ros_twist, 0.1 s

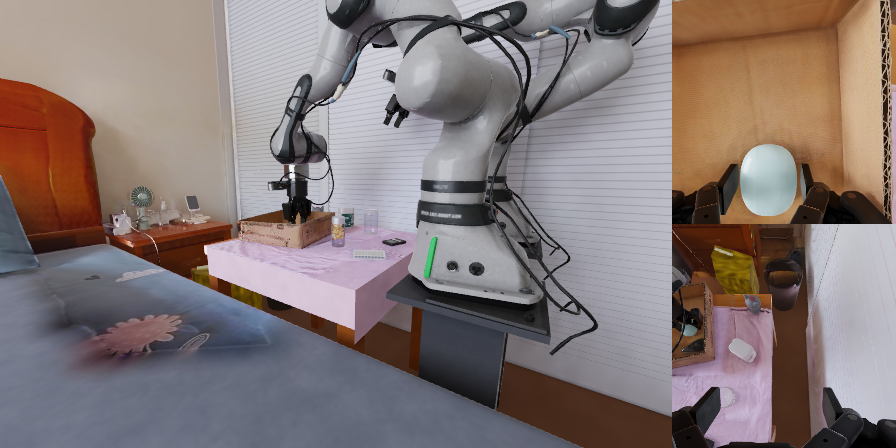R 350 -276 395, 48 -2 -88, -2 -100 1, 89. L 565 22 23, -1 0 -100, 6 -100 0, 58. Camera -120 759 234, 56 -80 -19, -82 -57 0

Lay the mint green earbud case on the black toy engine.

right_twist: {linear: {x: 0.000, y: 0.000, z: 0.000}, angular: {x: 0.00, y: 0.00, z: 0.00}}
right_gripper: {position: 0.089}
left_twist: {linear: {x: 0.001, y: -0.006, z: -0.002}, angular: {x: 0.00, y: 0.00, z: 0.00}}
left_gripper: {position: 0.057}
